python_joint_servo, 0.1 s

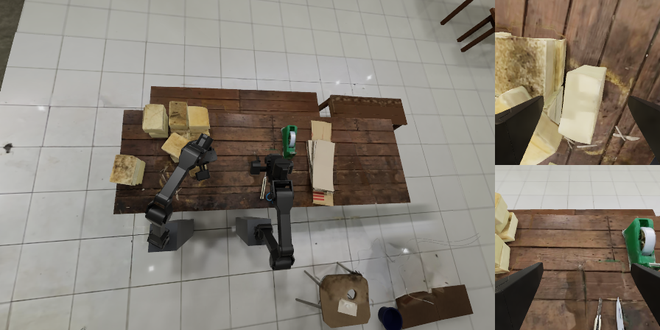R joints 0 69 74 -45 0 0, 350 -254 291, 77 1 -64, 1 -100 0, 86. L joints -29 115 115 -80 -2 46, 364 60 175, 15 -5 -99, -96 -26 -14, 84. Camera 112 -21 1135, 24 -15 -96, -4 -99 15
right.servo_j([0.007, 1.210, 1.300, -0.782, -0.007, 0.002])
right.gripper.move(0.086)
left.servo_j([-0.512, 2.008, 1.999, -1.402, -0.031, 0.799])
left.gripper.move(0.084)

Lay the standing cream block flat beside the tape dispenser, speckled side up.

left.servo_j([-0.460, 2.048, 2.008, -1.445, -0.013, 0.979])
